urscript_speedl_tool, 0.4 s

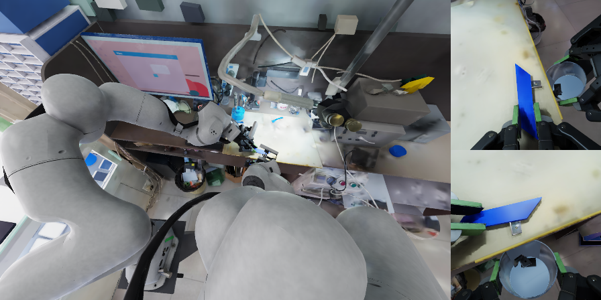R 157 735 294, 26 81 53, 90 0 -43, 69. L 129 701 374, 69 68 -24, -32 -1 -95, 22. Camera 724, -3 88 47, 100 3 0

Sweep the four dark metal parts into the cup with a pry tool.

speedl(in_tool([0.000, 0.001, 0.000, 0.00, 0.00, 0.00]), a=5) # right
rq_move(169) # right
speedl(in_tool([-0.001, 0.027, 0.001, -0.04, 0.00, 0.04]), a=5) # left
rq_move(254) # left
